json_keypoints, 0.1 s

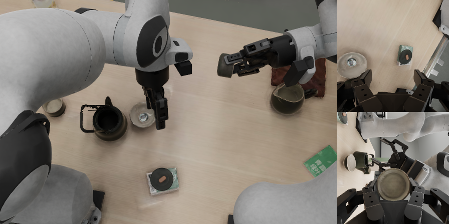R 385 -98 208, -44 90 1, 0 0 100, 53. L 249 57 153, -48 -12 -87, -76 -44 48, 74. Camera -57 -27 1050, 33 6 -94, 17 -99 0
{"right": {"points": [437.4, -206.2, 206.9, 384.5, -98.3, 171.2, 384.7, -98.6, 243.8]}, "left": {"points": [307.3, 72.0, 257.3, 213.8, 36.5, 176.0, 284.6, 77.9, 130.6]}}

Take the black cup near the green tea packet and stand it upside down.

{"right": {"points": [437.4, -206.3, 207.0, 384.4, -98.5, 191.2, 384.5, -98.6, 223.9]}, "left": {"points": [336.2, 91.7, 262.9, 238.8, 46.0, 190.8, 315.7, 70.8, 136.8]}}
